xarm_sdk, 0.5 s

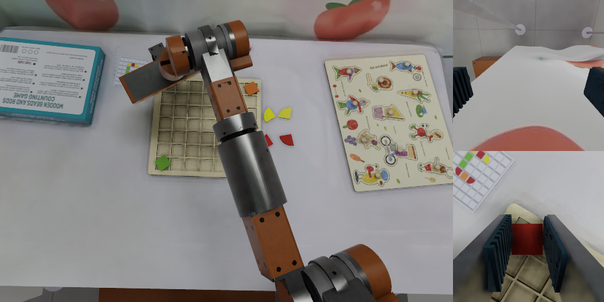R 626 -5 39, 36 19 -92, 47 -88 0, 23. L 262 466 350, -1 2 -100, 100 -1 -1, 88. Camera 321 -107 656, 24 -2 -97, -2 -100 2
right.set_servo_cartesian([626.0, -4.8, 39.4, -179.8, -23.8, 27.7])
right.set_gripper_position(223)
left.set_servo_cartesian([262.1, 465.5, 350.2, -179.3, -1.1, 89.3])
left.set_gripper_position(850)

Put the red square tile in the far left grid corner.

right.set_servo_cartesian([625.9, -1.1, 31.3, -179.9, -23.7, 27.7])
right.set_gripper_position(185)
left.set_servo_cartesian([264.1, 465.3, 352.2, -179.3, -1.1, 89.3])
